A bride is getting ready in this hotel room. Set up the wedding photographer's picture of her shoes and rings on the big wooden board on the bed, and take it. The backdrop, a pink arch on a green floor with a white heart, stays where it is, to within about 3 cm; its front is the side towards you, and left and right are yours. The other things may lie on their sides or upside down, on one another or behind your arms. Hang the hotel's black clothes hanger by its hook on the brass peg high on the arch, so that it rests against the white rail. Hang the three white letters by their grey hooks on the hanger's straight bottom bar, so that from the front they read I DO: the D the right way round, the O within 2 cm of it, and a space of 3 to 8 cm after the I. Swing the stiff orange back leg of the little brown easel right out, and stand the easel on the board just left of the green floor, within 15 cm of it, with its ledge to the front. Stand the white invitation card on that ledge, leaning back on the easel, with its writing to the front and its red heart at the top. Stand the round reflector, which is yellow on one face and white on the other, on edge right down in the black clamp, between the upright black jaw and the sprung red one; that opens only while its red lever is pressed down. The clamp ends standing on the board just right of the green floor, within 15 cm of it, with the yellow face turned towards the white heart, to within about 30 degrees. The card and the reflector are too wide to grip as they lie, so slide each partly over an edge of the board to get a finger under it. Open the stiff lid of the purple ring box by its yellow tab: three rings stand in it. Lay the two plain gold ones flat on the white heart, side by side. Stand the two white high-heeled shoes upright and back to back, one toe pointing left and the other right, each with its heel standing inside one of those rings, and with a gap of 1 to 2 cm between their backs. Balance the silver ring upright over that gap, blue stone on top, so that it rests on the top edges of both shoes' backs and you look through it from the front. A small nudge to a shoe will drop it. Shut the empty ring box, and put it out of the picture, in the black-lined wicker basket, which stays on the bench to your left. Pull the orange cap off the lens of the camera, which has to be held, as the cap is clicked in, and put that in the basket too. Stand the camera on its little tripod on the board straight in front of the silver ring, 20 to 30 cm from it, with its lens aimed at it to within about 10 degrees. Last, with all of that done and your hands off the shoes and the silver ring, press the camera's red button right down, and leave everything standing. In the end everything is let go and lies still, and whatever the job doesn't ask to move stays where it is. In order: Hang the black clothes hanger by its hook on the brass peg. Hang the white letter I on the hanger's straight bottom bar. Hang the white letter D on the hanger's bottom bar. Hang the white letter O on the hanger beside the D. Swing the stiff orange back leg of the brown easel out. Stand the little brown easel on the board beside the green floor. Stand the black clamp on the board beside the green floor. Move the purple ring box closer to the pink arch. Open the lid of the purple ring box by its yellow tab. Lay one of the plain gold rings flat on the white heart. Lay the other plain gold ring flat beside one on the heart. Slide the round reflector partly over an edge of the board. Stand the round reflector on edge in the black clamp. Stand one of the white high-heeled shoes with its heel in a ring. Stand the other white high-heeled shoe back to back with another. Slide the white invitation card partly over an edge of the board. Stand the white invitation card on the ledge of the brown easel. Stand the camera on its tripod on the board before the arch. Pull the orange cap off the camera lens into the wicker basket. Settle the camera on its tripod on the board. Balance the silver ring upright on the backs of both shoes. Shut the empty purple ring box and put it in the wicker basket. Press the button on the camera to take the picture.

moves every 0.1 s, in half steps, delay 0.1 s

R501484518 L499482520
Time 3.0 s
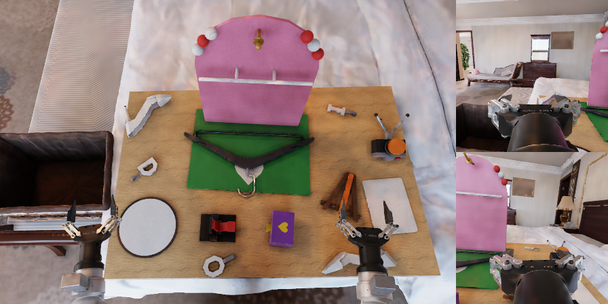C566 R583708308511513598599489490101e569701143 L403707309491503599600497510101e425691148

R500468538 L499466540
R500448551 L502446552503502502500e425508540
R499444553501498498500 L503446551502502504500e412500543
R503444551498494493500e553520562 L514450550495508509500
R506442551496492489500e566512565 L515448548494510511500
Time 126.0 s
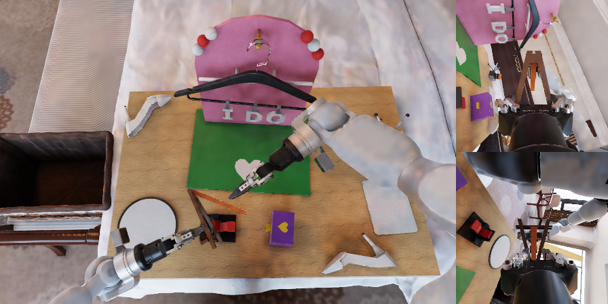C566 R495693300419528449486406470030e588621274 L481697286589473537482405473084e368671196

R512496507
R522492515503504500500
R518494512
R508496506
R499496502
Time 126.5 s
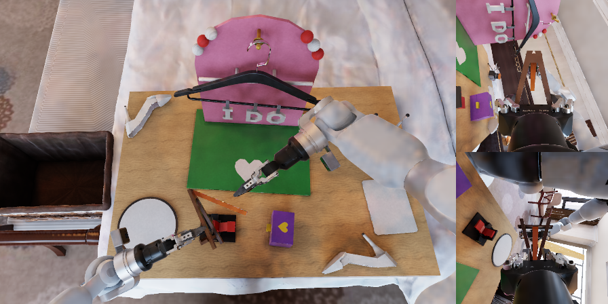C566 R498692302418529451485406469030e590620273 L481697286589473537482405473084e368671196

R499496502
hold
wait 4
R513490500505504494500 L494500508501496508490
R526480500509508489500 L488500518503490515490
R543466501514512486500 L480498528504486524490
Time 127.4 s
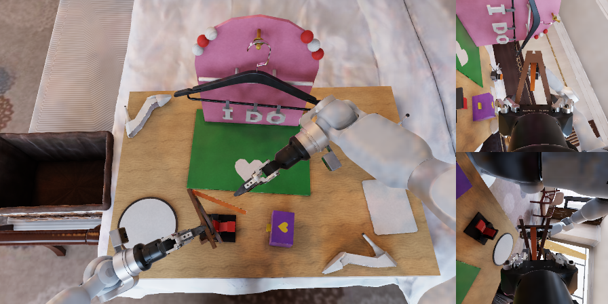C566 R499691302418532453482407467031e591616271 L481697287589476539486405472084e367668196

R551462500518512481500e529402447 L477500533504484527490
R560458499519514479500e525394436 L473498534505484529490
R564460500520514478500 L470502538505482532490
R541476497510508487500 L483498522504488518490
R538478497512510489500 L481500523505488517490e502492478
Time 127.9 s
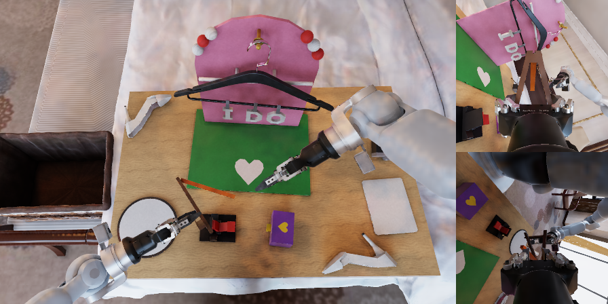C566 R512683303421552468463418457031e598594257 L475698296586496550514406469084e363656195

R554482497515514481500e497422439 L472510539504484527490
R561474500518516481500e489410430 L465506547506482531490
R558484500520514478500 L464508545508480532490
R545492495516512482500 L463512547508480532490
R534492496513510487500e478448457 L465512547506482531490
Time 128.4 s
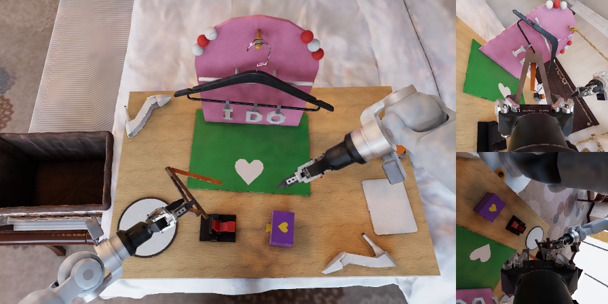C566 R525679304428568486445432451031e599579244 L468701305576514563542415469084e364653191

R518496496505504494500e460456483 L464514548506482531490
R508500496 L464516548506482531490
R503504500 L466518549508482529490
Re460478509 L467520548506482531490e493498541
Re448472510 L468526544506482531490e491492554
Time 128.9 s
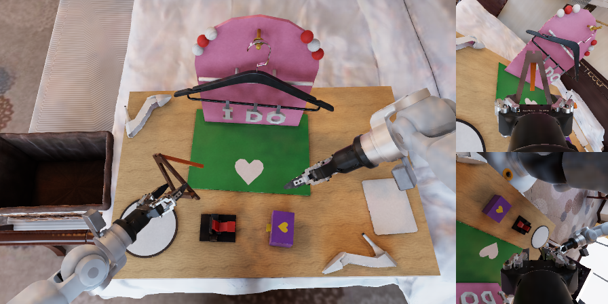C566 R528678303430570491442435451031e594572239 L459707318558530576569433474084e362651198

R504504498 L468522546508482529490
L468530544504482531490
Re458482508 L468532544505482532490
Re450478511 L466534542505482532490
L467536545505480532490
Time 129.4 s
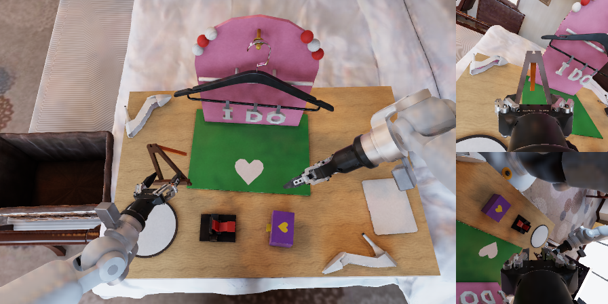C566 R528678303430571491442436451031e587569241 L450714329534539586589458484084e361649215

L471530546506480528490
L475528541507482523490
Re472490506 L482522526503488515490
Re475490506 L485522519500490513490
L483518522503490515490
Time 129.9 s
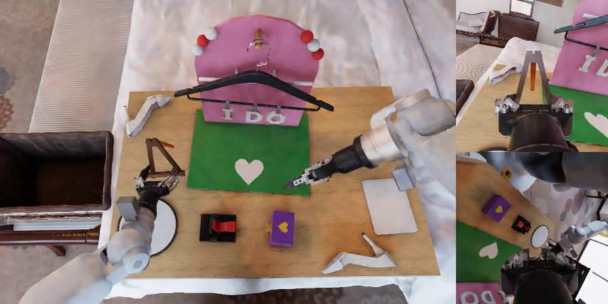C566 R528678303430571491441436451031e583567242 L444721338512541590598480496084e368674215

L486520517503490512490
L487518513501492511490
L493512509501494506490
L491510508501494506490
L491510508501494508490
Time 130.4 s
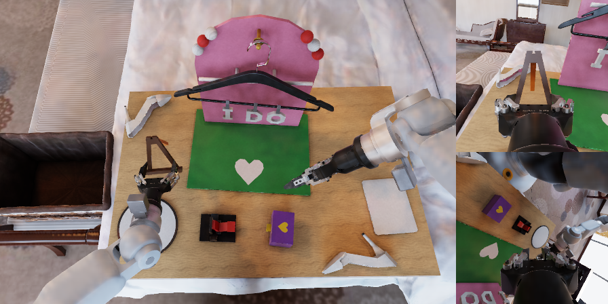C566 R528678303430571491441436451031e582567242 L442725342503540592599489502084e373682217

L491512508502494507490
L490512510501494506490
L491512508501496506490
L495504506
L497506500
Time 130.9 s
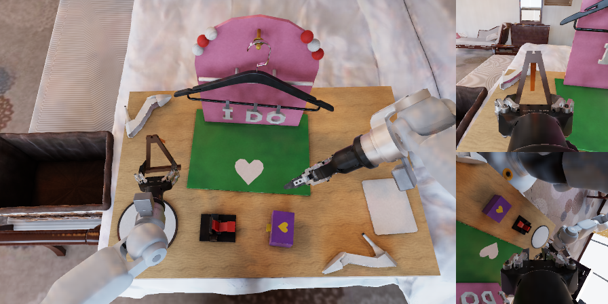C566 R528678303430571491441436451031e581567242 L441727344497538592600495505084e376686218

L497502500
L496502499
L496502499
L496502499
L497502500
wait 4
L497512500499500502490
L494524501
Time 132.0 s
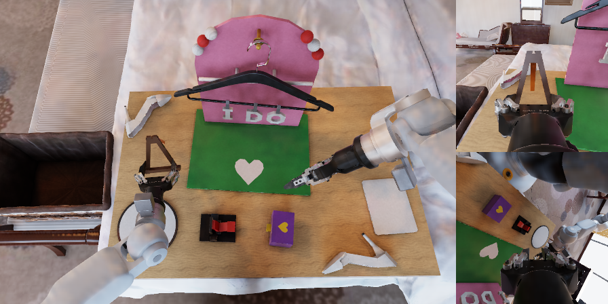C566 R528678303430571491441436451031e581567242 L440728344497538592600496506084e376686218

L497520500
L500520497
L501520498497500500490
L500524497
L500516500
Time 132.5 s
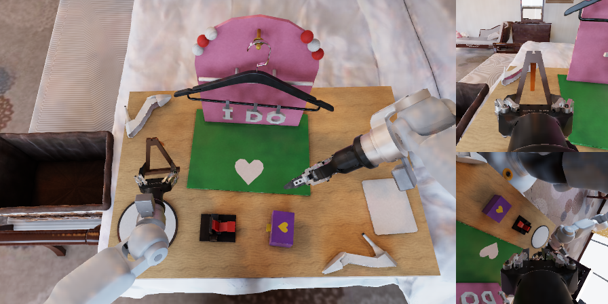C566 R528678303430571491441436451031e581567242 L439732344496539592600497506084e377687218

L503514500
L504516498
L504514498
L501512498
L503512500
